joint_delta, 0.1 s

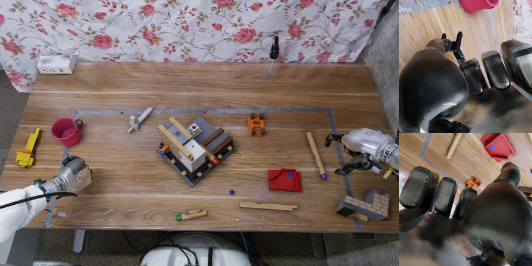R joints -88 -72 43 -109 -5 17 49, 468 -382 271, -3 26 -97, -99 -11 0, 70, tips -6 -132 242, -7 -217 242, 9 -150 145, 31 -152 139, 49 -153 126. L joints 84 69 -12 -108 100 -29 10, 491 421 67, 51 46 -73, 67 -74 0, 5, tips -28 164 220, -29 180 219, -17 159 128, 3 163 122, 21 171 111. Camera 109 -12 1041, 49 1 -87, 2 -100 0

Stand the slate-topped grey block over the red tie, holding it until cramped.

R500500500500500500500501t500499500i500500500m500500500 L501501500500499498500495i500500500
